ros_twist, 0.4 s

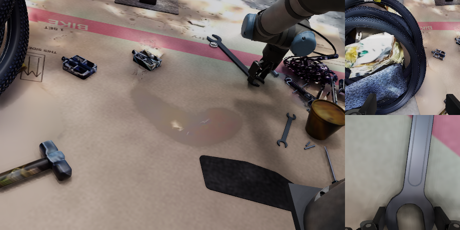R 837 -497 19, 12 10 -99, 61 -79 -1, 66. L 368 441 749, 48 -1 -88, -1 -100 0, 87. Camera -237 -61 708, 75 -11 -66, 3 -98 20

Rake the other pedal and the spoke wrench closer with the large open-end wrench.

right_twist: {linear: {x: -0.013, y: -0.020, z: -0.001}, angular: {x: 0.00, y: -0.02, z: 0.35}}
right_gripper: {position: 0.026}
left_twist: {linear: {x: 0.000, y: 0.000, z: 0.000}, angular: {x: 0.00, y: 0.00, z: 0.00}}
left_gripper: {position: 0.087}
